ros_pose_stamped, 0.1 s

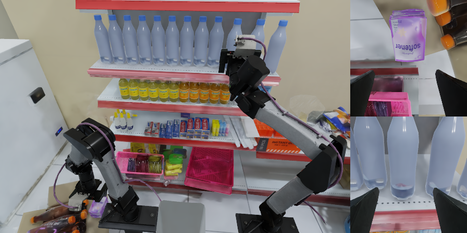R 372 -112 947, 95 -9 31, -10 -99 2, 78. L 110 477 365, -19 0 -98, 4 100 -1, 87. Camera -376 61 1228, 79 7 -61, 8 -100 0
right_pose: {position: {x: 0.3723, y: -0.1117, z: 0.9467}, orientation: {x: 0.585, y: -0.021, z: 0.809, w: 0.047}}
right_gripper: {position: 0.0780}
left_pose: {position: {x: 0.1104, y: 0.4772, z: 0.3651}, orientation: {x: -0.019, y: -0.995, z: 0.001, w: 0.094}}
left_gripper: {position: 0.0870}

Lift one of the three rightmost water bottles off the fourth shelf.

right_pose: {position: {x: 0.3695, y: -0.1109, z: 0.9546}, orientation: {x: 0.579, y: -0.024, z: 0.814, w: 0.044}}
right_gripper: {position: 0.0784}
left_pose: {position: {x: 0.1114, y: 0.4778, z: 0.3639}, orientation: {x: -0.013, y: -0.996, z: 0.003, w: 0.091}}
